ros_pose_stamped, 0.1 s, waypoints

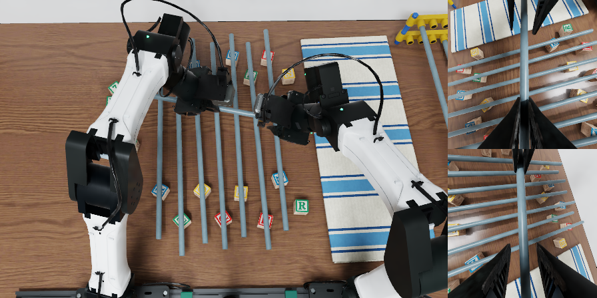R 382 -84 146, 36 49 -79, 93 -21 29, 40. L 412 47 152, -7 -58 -81, -97 22 -8, 12. Camera 17 31 925, 35 0 -94, -1 -100 0
right_pose: {position: {x: 0.3824, y: -0.0835, z: 0.1455}, orientation: {x: -0.712, y: -0.625, z: -0.314, w: 0.068}}
right_gripper: {position: 0.0399}
left_pose: {position: {x: 0.4116, y: 0.0466, z: 0.1515}, orientation: {x: 0.586, y: -0.750, z: 0.219, w: 0.215}}
left_gripper: {position: 0.0119}

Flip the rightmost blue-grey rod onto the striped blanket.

right_pose: {position: {x: 0.3805, y: -0.0815, z: 0.1515}, orientation: {x: -0.710, y: -0.624, z: -0.319, w: 0.065}}
right_gripper: {position: 0.0354}
left_pose: {position: {x: 0.4115, y: 0.0464, z: 0.1516}, orientation: {x: 0.588, y: -0.749, z: 0.222, w: 0.212}}
left_gripper: {position: 0.0000}
